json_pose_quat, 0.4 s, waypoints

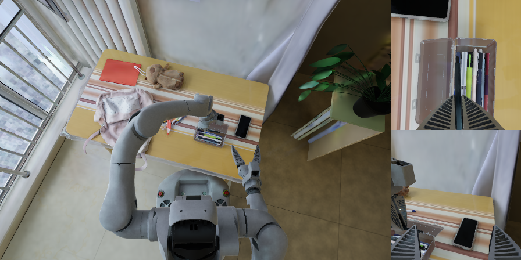R 335 -265 198, 93 -1 -38, 0 -100 1, 119. L 477 -83 75, -3 -10 -99, -98 22 1, 9. Camera 52 2 1277, 33 -1 -94, -1 -100 1
{"right": {"position": [0.335, -0.265, 0.198], "rotation": [0.004, 0.830, 0.000, 0.558], "gripper": 0.119}, "left": {"position": [0.477, -0.083, 0.075], "rotation": [0.044, 0.624, -0.779, 0.031], "gripper": 0.009}}

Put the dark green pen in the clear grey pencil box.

{"left": {"position": [0.461, -0.100, 0.061], "rotation": [0.043, 0.594, -0.803, 0.031], "gripper": 0.000}}
